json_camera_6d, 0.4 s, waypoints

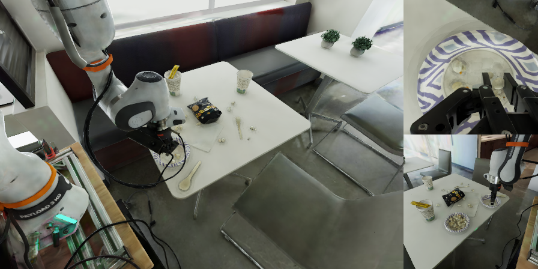R -148 70 749, -2 66 75, -86 -39 33, 22. Camera 646, 1 -66 -75
{"arm": {"position": [-0.148, 0.070, 0.749], "rotation": [-0.513, 0.638, -0.575, -0.858, -0.394, 0.329], "gripper": 0.022}}

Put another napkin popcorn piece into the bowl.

{"arm": {"position": [-0.149, 0.069, 0.747], "rotation": [-0.511, 0.638, -0.575, -0.859, -0.391, 0.329], "gripper": 0.022}}
